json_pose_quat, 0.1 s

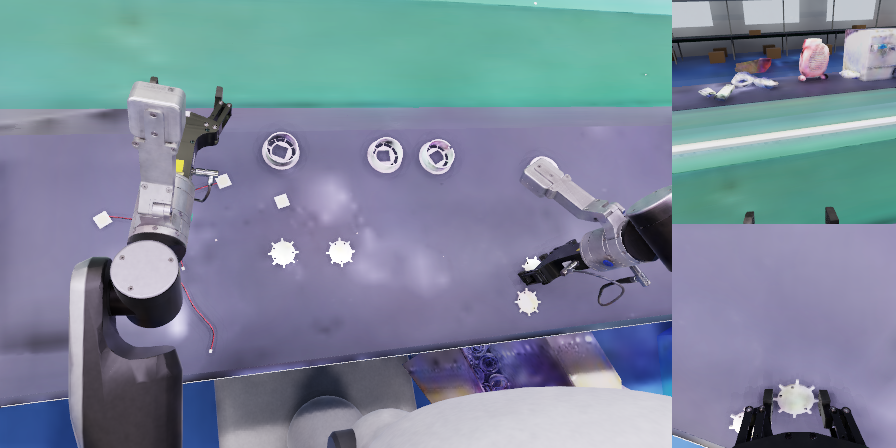R 237 -293 13, 0 0 -100, 50 -87 0, 43. L 465 234 147, 95 -14 -27, -15 -99 -2, 69. Camera 158 191 707, 23 -22 -95, -10 -98 20
{"right": {"position": [0.237, -0.293, 0.013], "rotation": [0.002, -0.967, -0.256, -0.001], "gripper": 0.043}, "left": {"position": [0.465, 0.234, 0.147], "rotation": [0.036, 0.794, -0.065, 0.603], "gripper": 0.069}}

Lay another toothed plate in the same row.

{"right": {"position": [0.237, -0.294, 0.037], "rotation": [-0.002, -0.965, -0.263, 0.001], "gripper": 0.040}}
